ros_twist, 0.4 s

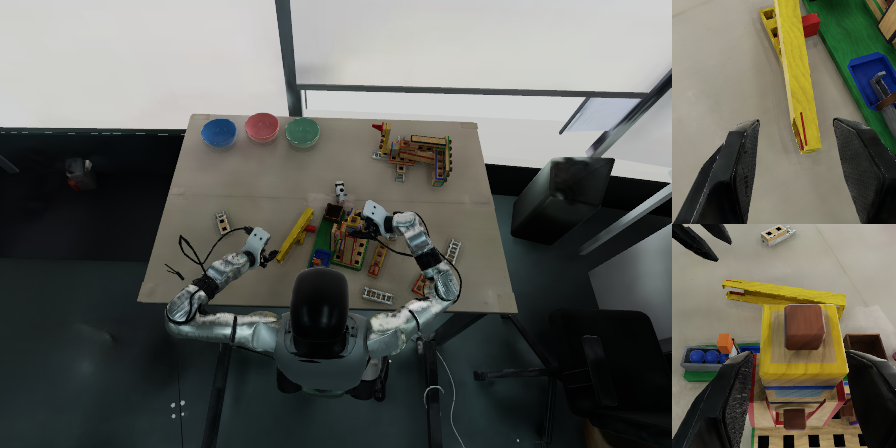R 328 -66 206, 21 84 -49, 97 -24 0, 52. L 281 177 128, 64 -41 -65, -52 -85 3, 42. Camera -180 -18 1139, 48 0 -88, 4 -100 2

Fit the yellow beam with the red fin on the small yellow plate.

right_twist: {linear: {x: -0.020, y: -0.059, z: 0.068}, angular: {x: 0.08, y: -0.02, z: -0.11}}
right_gripper: {position: 0.053}
left_twist: {linear: {x: -0.025, y: -0.096, z: 0.017}, angular: {x: -0.12, y: -0.26, z: -0.39}}
left_gripper: {position: 0.028}
